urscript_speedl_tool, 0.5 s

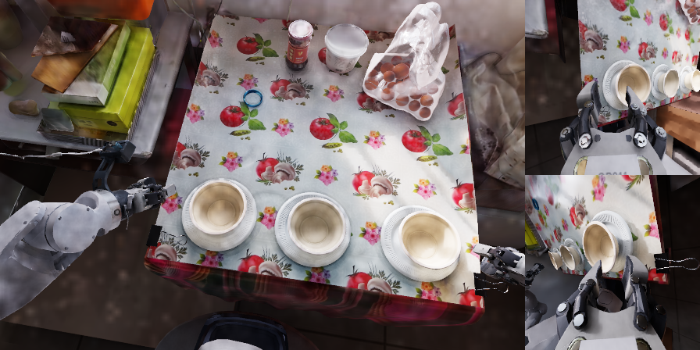R 456 735 130, -34 79 51, 72 56 -41, 35. L -215 721 268, 46 71 53, 88 -46 -14, 45. Camera 845, 0 92 39, 100 0 0

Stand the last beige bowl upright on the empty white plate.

speedl(in_tool([0.015, 0.004, -0.048, 0.00, -0.01, 0.00]), a=5) # right
rq_move(165) # right
speedl(in_tool([0.000, 0.000, 0.000, 0.00, 0.00, 0.00]), a=5) # left
rq_move(163) # left
